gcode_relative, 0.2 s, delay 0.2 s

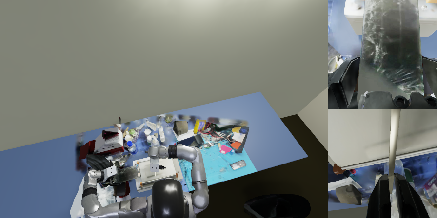R 271 52 148, 24 -3 -97, 9 100 -1, 7. L 184 268 105, 13 -67 -73, -98 -19 0, 72. Camera -87 11 1150, 56 -2 -82, -6 -100 -2

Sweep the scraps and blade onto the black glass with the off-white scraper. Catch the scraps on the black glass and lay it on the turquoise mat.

T1 G91 G1 X0.8 Y-6.4 Z-0.1 A-0.1 B0.2 C0.5 S0.0
T2 G91 G1 X0.0 Y0.0 Z0.0 A0.0 B0.0 C0.0 S59.7
